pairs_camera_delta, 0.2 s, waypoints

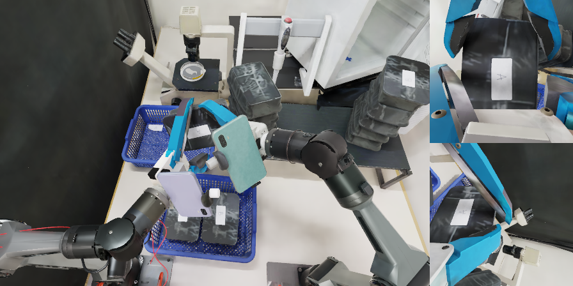R -7 -40 649, -72 -17 67, -31 -79 -53, 118. L -46 -17 642, 49 -62 61, 32 78 54, 126. Camera 915, 0 -53 -85

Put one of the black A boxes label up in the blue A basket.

R: position x=+0 y=+6 z=-9 rotation rx=+0.3 ry=+0.4 rz=+0.2 grip=-16 | L: position x=+0 y=+0 z=+0 rotation rx=-0.3 ry=-0.4 rz=+0.0 grip=+1
